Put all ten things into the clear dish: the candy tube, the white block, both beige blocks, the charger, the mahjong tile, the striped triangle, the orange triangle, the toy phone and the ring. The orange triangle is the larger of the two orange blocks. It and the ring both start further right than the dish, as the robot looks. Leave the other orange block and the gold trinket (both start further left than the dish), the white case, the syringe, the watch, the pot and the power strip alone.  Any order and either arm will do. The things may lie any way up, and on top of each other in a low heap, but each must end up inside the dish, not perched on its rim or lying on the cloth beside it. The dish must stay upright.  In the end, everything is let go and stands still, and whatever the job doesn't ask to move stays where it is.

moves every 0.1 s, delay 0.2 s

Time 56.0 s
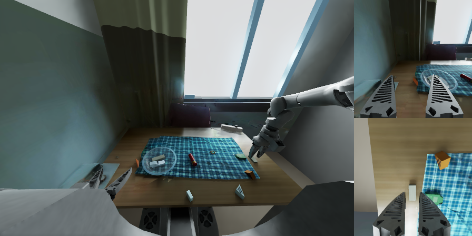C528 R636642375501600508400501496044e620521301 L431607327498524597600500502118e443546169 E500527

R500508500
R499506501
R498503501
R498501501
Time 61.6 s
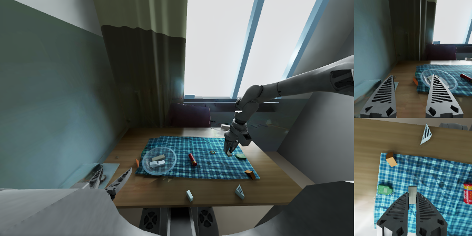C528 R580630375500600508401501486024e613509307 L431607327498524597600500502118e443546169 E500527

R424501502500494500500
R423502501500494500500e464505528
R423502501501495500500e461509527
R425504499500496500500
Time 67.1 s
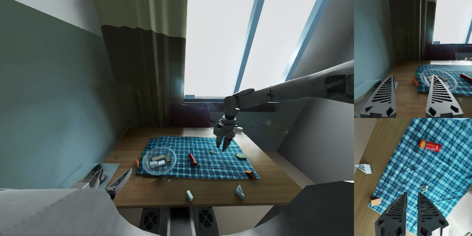C528 R583626379502600502461499592034e617516304 L431607327498524597600500502118e443546169 E500527

R567510500499526502500
R555519498499520501500
R543524497499516501500
R527521498499510501500
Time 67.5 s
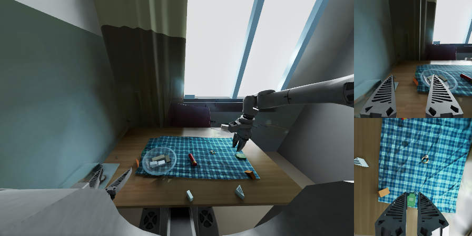C528 R609629381501600501496499600034e621520299 L431607327498524597600500502118e443546169 E500527

R517516499499506501500
R504508501
R498503501e498497502
R495500502e499495502
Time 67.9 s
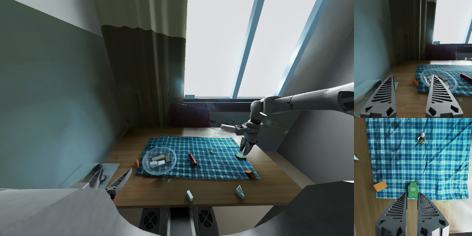C528 R619636380501600500507500600034e621523299 L431607327498524597600500502118e443546169 E500527

R496497504
R495497503
R496498501
R496498501
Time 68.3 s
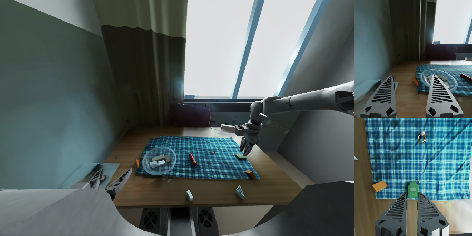C528 R619637380501600500506500600034e621523300 L431607327498524597600500502118e443546169 E500527

R496499501
R496499501
R496499501
R496499501
R496499501
R497499500
R498499500
hold
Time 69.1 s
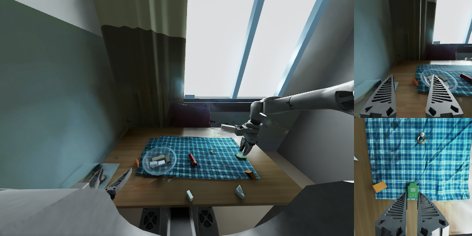C528 R618636380501600500506500600034e621523300 L431607327498524597600500502118e443546169 E500527

hold
hold
R500507500500500500525
R500515500500500500525
R500519499500500500514
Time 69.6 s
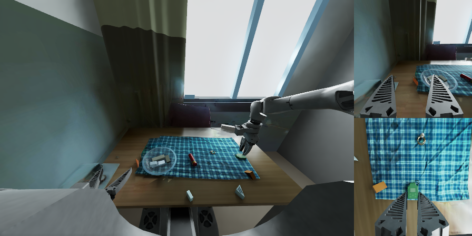C528 R618637381500600500506500600044e621523300 L431607327498524597600500502118e443546169 E500527

R499518499
R498514500
R498511500
R499507500
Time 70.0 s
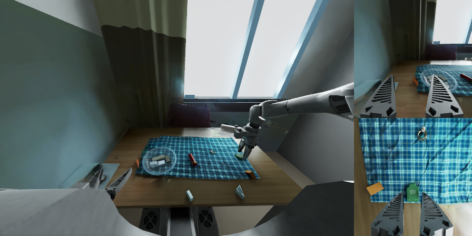C528 R618643380501600500507500600057e620526301 L431607327498524597600500502118e443546169 E500527

R499505500
R498503501
R498501501
hold
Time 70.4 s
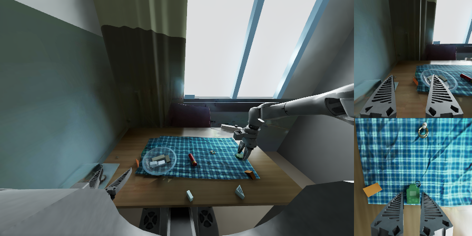C528 R618646380501600500506500600057e620527301 L431607327498524597600500502118e443546169 E500527

hold
R499500501500500501495
R499500501500500501495
R499501499500500500492
R498500499500500500492
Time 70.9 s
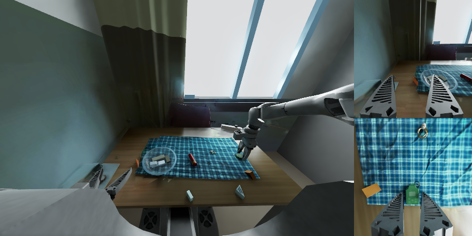C528 R618646381500600500507500600052e619527302 L431607327498524597600500502118e443546169 E500527

R500500499500500500492
R502499500500500499492
R502499500500500499492
R502500500500500499492
